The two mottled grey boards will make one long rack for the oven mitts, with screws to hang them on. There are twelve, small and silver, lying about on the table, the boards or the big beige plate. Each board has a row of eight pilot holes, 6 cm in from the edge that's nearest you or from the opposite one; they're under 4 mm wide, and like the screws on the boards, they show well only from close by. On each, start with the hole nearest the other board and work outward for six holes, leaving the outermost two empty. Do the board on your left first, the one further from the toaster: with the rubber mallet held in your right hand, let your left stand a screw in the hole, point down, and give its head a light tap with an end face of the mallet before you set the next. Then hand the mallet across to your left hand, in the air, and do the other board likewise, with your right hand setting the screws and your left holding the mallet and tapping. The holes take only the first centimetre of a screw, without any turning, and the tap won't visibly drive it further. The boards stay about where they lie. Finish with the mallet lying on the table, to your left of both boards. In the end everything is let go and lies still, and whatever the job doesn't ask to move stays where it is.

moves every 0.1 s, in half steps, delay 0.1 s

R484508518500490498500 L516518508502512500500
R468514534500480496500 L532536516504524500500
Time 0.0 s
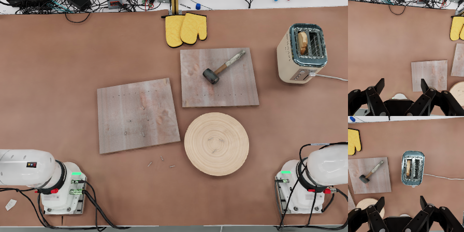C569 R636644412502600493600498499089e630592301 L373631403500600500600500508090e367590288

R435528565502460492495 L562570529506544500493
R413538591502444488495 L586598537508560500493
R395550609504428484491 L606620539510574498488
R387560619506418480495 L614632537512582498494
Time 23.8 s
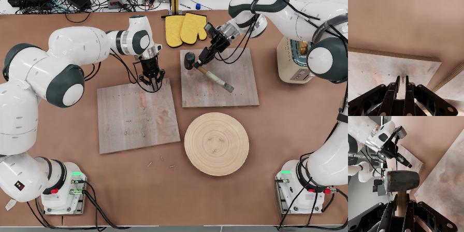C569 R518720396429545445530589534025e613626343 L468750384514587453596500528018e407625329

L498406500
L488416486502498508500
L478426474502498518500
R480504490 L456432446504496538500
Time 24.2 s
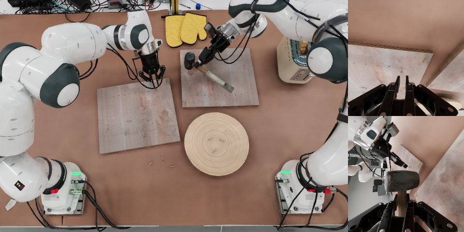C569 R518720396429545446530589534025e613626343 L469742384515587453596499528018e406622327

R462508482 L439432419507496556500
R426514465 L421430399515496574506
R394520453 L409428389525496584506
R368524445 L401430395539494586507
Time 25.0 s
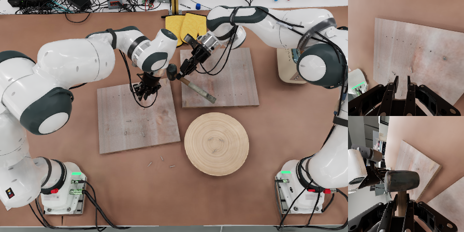C569 R492725380432548445531587537025e602627340 L451734360452585477575553539029e411610306

R374538465496508506490 L436476483592506543500
R402534485494508508490 L460486498596512525505
R422530501494508508490 L478492506598516511500
R448522516494508508490 L498496510592520497500
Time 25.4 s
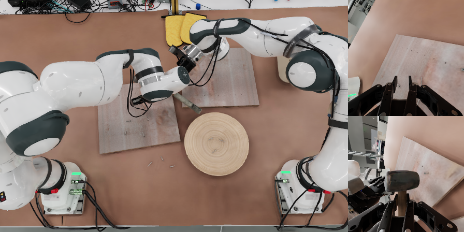C569 R478730372432549445532587538025e596631340 L445736357436575516568546557034e414607296

R464512524494508508490 L510498510586522489500
R472504526496508508490 L520496510574522483500
R474500524496508508490 L526494512564520479500
R476500522496508508490 L528496514550518478505
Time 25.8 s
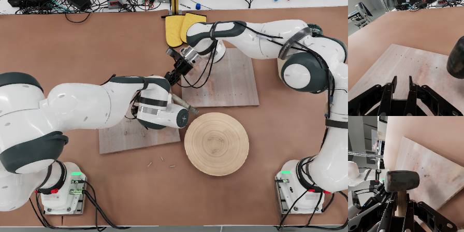C569 R477731372432548445531587537025e594633340 L447741356442565550576521561034e416606289

R476500520496508506490 L528500516542516478505
R478502516496506506490 L524510520532512482500
R484504510496504504490 L522518520526510486500
R490504506 L518522522520506490500
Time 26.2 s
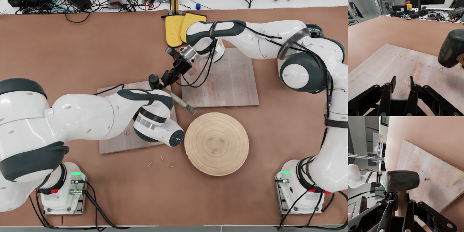C569 R474731374429546446530589535025e594635341 L450745356450561562581507558039e418608286

R496502504 L516522522518504492500
L516512522516504494500
R502494500 L520502524514504494500
R504494496 L524490524514504492500
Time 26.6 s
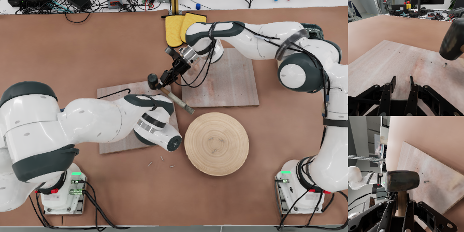C569 R473732375428545446530589534025e594637342 L448751355450560563581506558039e421610286

R504496496 L528480526514504492500e504502484
R504498494 L526480526512504492500e504500484
R506498496 L526480524512504492500
R506498496 L524480522512504494500
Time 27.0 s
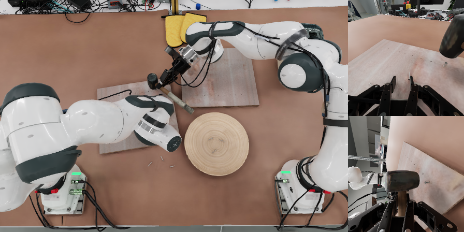C569 R473732375428544446530589534025e594637342 L449752356451560564582505558039e422611285

R506498496 L522478520512502494500
R506498496 L520480518510502494500
R506498496 L514484514508502496500
R506498496 L506490508
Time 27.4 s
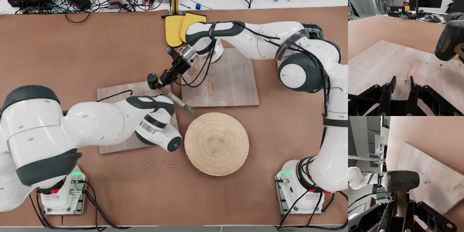C569 R473732375428544446530589534025e594637342 L452749358453558567582501557039e423611284

R506500494 L500496504
R506500494
R506502496
R504502498
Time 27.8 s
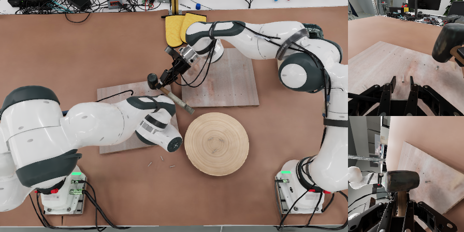C569 R473731374429545446530589534025e594636342 L452749359454558567582500557039e423611283

hold
hold
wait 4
L496502502500498500496
L496504506500498500495
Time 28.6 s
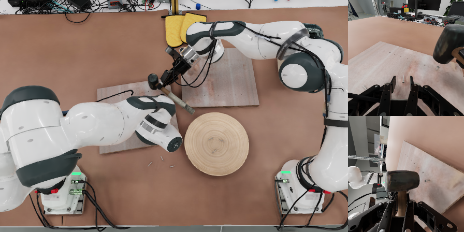C569 R474731374429545446530589534025e594636342 L452749359453557567582500557038e423611283

L494506510500498500491
L494508512498496500495
L496506512498496500495
L500506508
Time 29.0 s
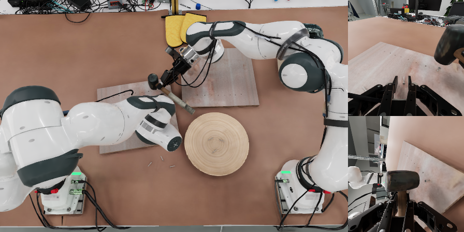C569 R474731374429545446530589534025e594636342 L451749360452557567582500558029e423612284

L504504506
L506504504
L506504504
L506504502
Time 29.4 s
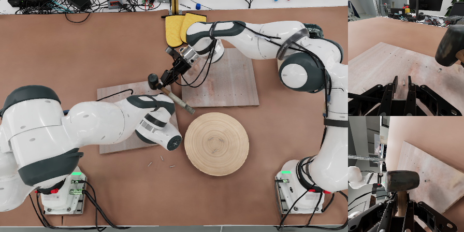C569 R474731374429545446530589534025e594636342 L450749360452557567582500558029e423612284

L504504502
L504506498
L502506496
L502506494
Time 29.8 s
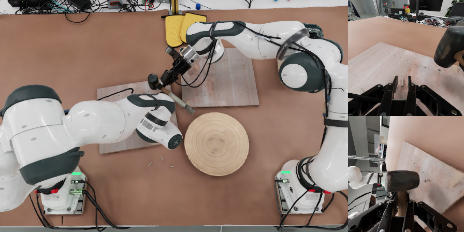C569 R474731374429545446530589534025e594636342 L451749361452557567581500558029e423612284

L500504494
L500502494
L498500496
hold
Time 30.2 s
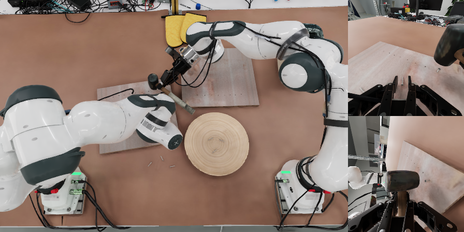C569 R474731374429545446530589534025e594636342 L451750360452557567581500558029e424612285

hold
L498502498500500500489
L498504498500500500489
L498506498500500500490
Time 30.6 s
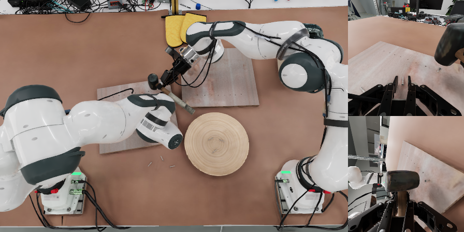C569 R474731374429545446530589534025e594636342 L451750360452558566581501558018e424612285

L498510498
L498514498
L498516498
L498512500e512510486
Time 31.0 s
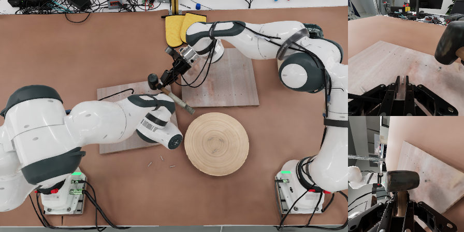C569 R474731374429545446530589534025e594636342 L451751360452558566581501558018e424613285

L500508500e510508486
L500506502
L500506502
L500506502
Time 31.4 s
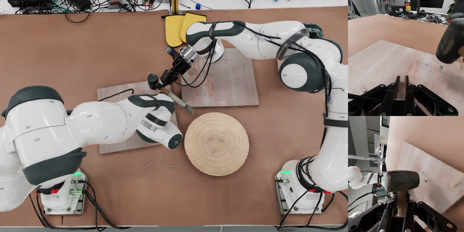C569 R474731374429545446530589534025e594636342 L451752360452558565581501559018e424613284

L500506502
L500506500
L500506500
L500506500
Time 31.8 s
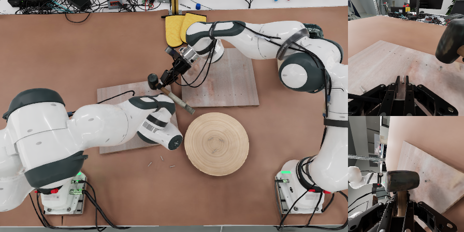C569 R474731374429545446530589534025e594636342 L451752360452557566581501558018e425614283

L500506500
L500506500
L500506500
L500506500
R498542498506500494490 L500506500500500498482
R496584496510500486490 L500506500500500498482
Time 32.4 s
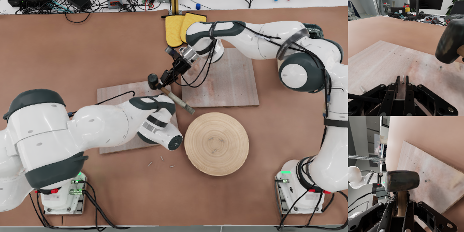C569 R474732374429545446531589535025e594636342 L451752360452557567581501558017e425614283

R496580496510500486490 L500506500500500498483
R494562496506502490490 L496506498500500500494
R492496500 L496490498500500500494
R496444510 L496472498500500500494
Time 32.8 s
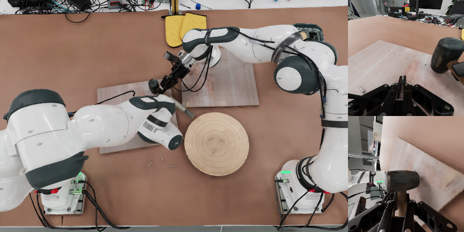C569 R473740373432551447534586539025e592637341 L451752360452557567581500558006e425614282

R520438512 L496456498e474472488
R544438506 L496440498e464462486
R582446499 L496436498494498496494
R614458493494502496490 L496436496490496492494
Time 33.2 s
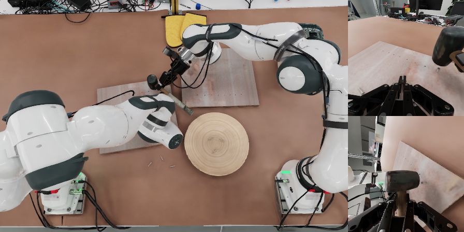C569 R475732376431552449534585540025e594633340 L452750361452557567581500558006e424613282

R636466489494502496490 L496436498478490484494
R644472487 L492436502470486478494
R628478483 L490436508460480470494
R610482479 L486436514454476462494
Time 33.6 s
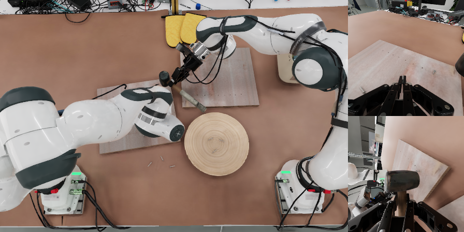C569 R492729377432551448535585539025e602626339 L454746363453567557578500563006e419609284

R570486477 L484438518450474456494
R540488476 L484438516450472452494
R518490478 L484440514450470446494
R510490480 L488444508451470442494
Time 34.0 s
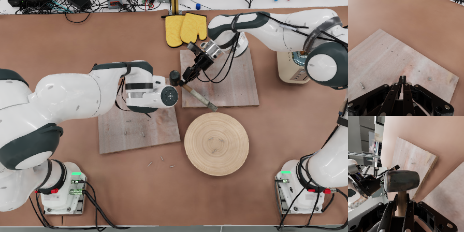C569 R500729376432552448535585538025e606621338 L454741369465588531566500575006e409603292

R508492484 L492448508451468436494
R508492488 L494450510451466432494
R506492494 L498454514455464428494
R504492498 L500456516459464426494
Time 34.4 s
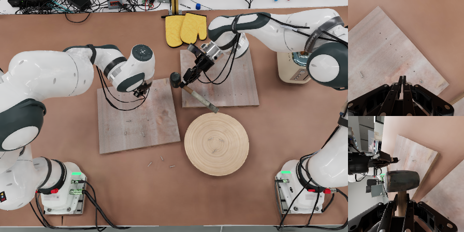C569 R501728374433552447536585539025e607620337 L455738375495600503550500587006e400600299

R500494504 L504462516467466430494
R498496506 L508464512473468434494
R496500506 L514470508479474444494
R496502504 L518478504482480452494
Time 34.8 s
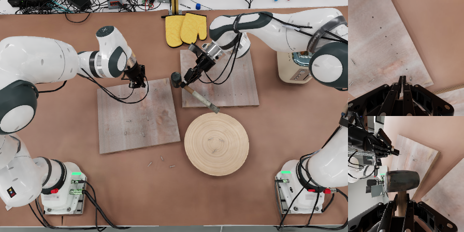C569 R502727374432552448536585538025e607619336 L454737383530595492531499595006e395600306

R496504502 L518494494486486464494
R494504502 L520508488488492472494
R496504502 L520520480490498482494
R496504502 L522528478492502486494
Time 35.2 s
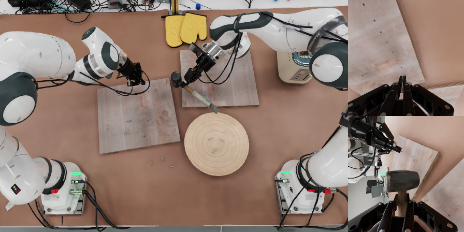C569 R502727374432552448536585538025e607619336 L454740385544589492521499598006e394602309

R498504502 L522526480494506490494
R498504502 L524522486498506492494
R498504502 L524512490498506492494
R498504502 L524502492498506492494
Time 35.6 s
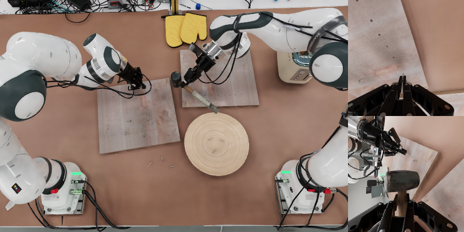C569 R501727374432552448536585538025e607619336 L454747384545589491521500598006e396604313

R498504502 L524490490498506492494
R498502502 L524482490498506492494
L524476490500506492494
L522476488498506492494
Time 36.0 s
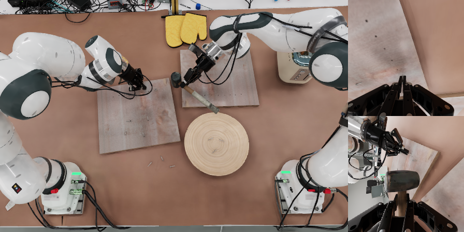C569 R502728374432552448536585538025e607619336 L454749384545589490521500598006e398606314

R498498504 L522476488498506492494
R498498504 L522476486498506492494
R498498504 L520478488498506492494
R498500502 L514480488498504494494
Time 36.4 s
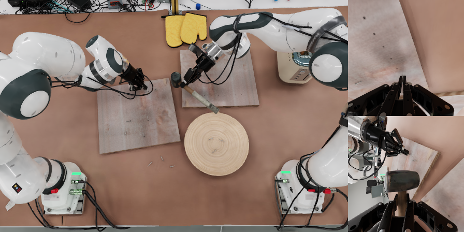C569 R501727374432552448536585538025e607619336 L456748384546588490522500597006e397606314

L506482490
L500484492
L498486494
L498490494
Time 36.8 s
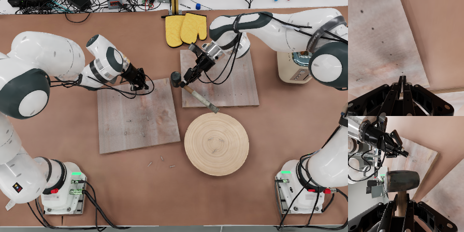C569 R501728375432552448536585538025e607619336 L457747384547587489523500597006e397605314

L496496492
L494502492
L494504492
L494504492
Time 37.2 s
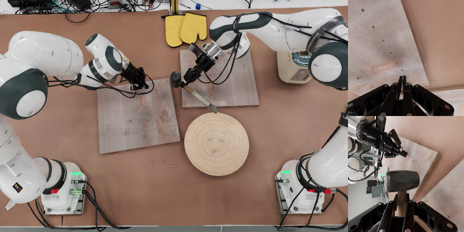C569 R501728375432551448536585538025e607620337 L457746383548587489523500597006e396605314

L496502496
hold
hold
hold
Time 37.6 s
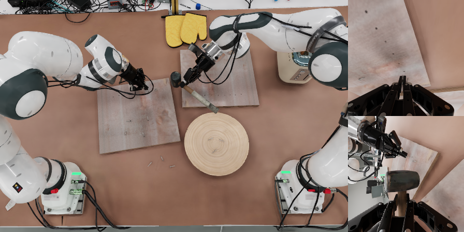C569 R501728375432551448536585538025e607620337 L457746382548587488524500597006e396605313

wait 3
L500506502
L500510504
L502512504
L502514504
L502516504
L502516504
L502516504
L504516504
L504516506
L504516506
L502516506
L502512506
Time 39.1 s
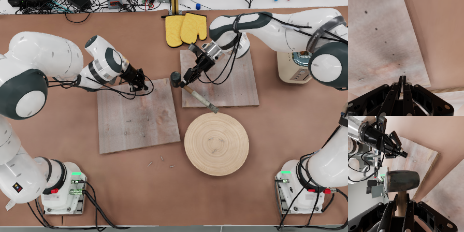C569 R501728374432551448536585538025e607620337 L456747382547587489523500597006e396605314

L504508506
L506502508
L506500508
L506500508
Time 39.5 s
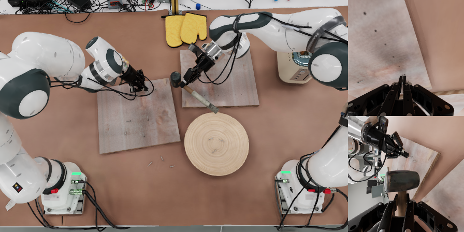C569 R501728374432551448536585538025e607620337 L457749382547587489523500597006e397606314

L504500504
hold
hold
L500502498
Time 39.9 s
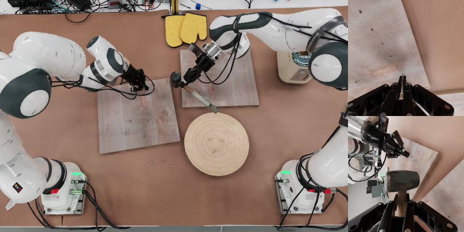C569 R501728374432551448536585538025e607620337 L457749383547587489523500597006e397606315

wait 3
L498502498
L498502500
hold
hold
L500500500
L500500500
L500502500
hold
hold
L500504500
hold
L500506500
L500506500
L502508500
